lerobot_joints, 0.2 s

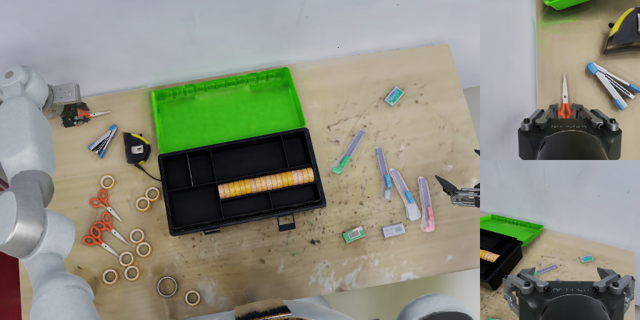R joints -108 65 85 112 15 -27 -65, 301 -468 255, 76 30 -57, 36 -93 -2, 102. L joints 10 -67 23 -16 25 -16 61, 655 322 15, 16 -22 -96, -98 5 -17, 25. Camera 95 28 1340, 26 -5 -96, -19 -98 0
{"right_j1.pos": -108.1, "right_j2.pos": 64.6, "right_j3.pos": 85.4, "right_j4.pos": 112.2, "right_j5.pos": 15.3, "right_j6.pos": -26.7, "right_j7.pos": -65.5, "right_grip.pos": 100, "left_j1.pos": 10.0, "left_j2.pos": -67.2, "left_j3.pos": 23.0, "left_j4.pos": -16.2, "left_j5.pos": 24.8, "left_j6.pos": -15.7, "left_j7.pos": 60.6, "left_grip.pos": 25}

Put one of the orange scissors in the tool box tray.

{"right_j1.pos": -108.1, "right_j2.pos": 64.6, "right_j3.pos": 85.4, "right_j4.pos": 112.2, "right_j5.pos": 15.3, "right_j6.pos": -26.7, "right_j7.pos": -65.5, "right_grip.pos": 100, "left_j1.pos": 10.1, "left_j2.pos": -67.1, "left_j3.pos": 23.0, "left_j4.pos": -16.4, "left_j5.pos": 24.8, "left_j6.pos": -15.6, "left_j7.pos": 60.6, "left_grip.pos": 20}
